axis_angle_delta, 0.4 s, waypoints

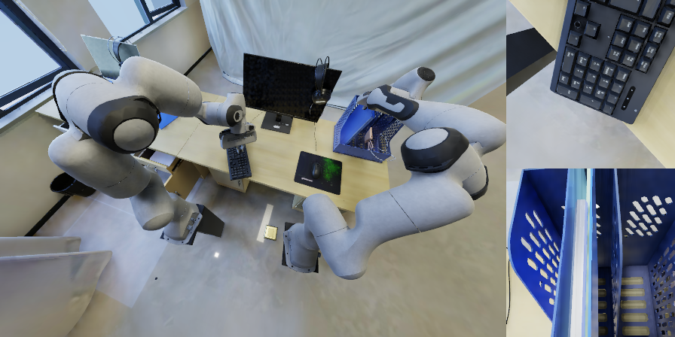R 713 -601 293, 41 5 -91, -12 -99 -11, 35. L 361 80 199, -46 -11 -88, 61 -77 -22, 0. Camera -90 -80 867, 46 9 -88, 19 -98 0

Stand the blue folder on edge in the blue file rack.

right position: -2.1 -0.4 4.4; rotation: -0.20 -0.62 -0.76 0.3; gripper: 3.5
left position: 3.5 1.6 -0.9; rotation: -0.43 -0.89 -0.15 3.5
